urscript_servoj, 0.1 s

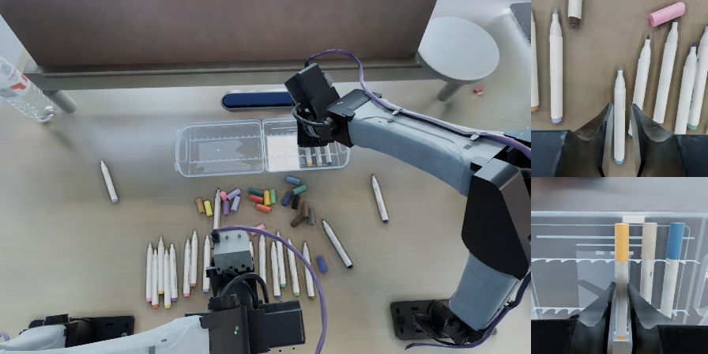R joints 34 120 87 -29 16 29, 408 -121 26, 51 2 -86, 3 -100 0, 11. L joints -86 104 65 -49 -38 -90, 98 47 34, 61 1 -79, 7 -100 4, 19. Camera 80 4 646, 35 -3 -94, -5 -100 1
servoj([0.5924, 2.0989, 1.5103, -0.5139, 0.2739, 0.5013]) # right
rq_move(223) # right
servoj([-1.4976, 1.8085, 1.1289, -0.8529, -0.6587, -1.5749]) # left
rq_move(200) # left

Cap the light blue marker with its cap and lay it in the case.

servoj([0.5910, 2.1131, 1.5153, -0.5170, 0.2760, 0.5086]) # right
rq_move(255) # right
servoj([-1.4971, 1.8599, 1.1318, -0.8520, -0.6557, -1.5634]) # left
rq_move(203) # left
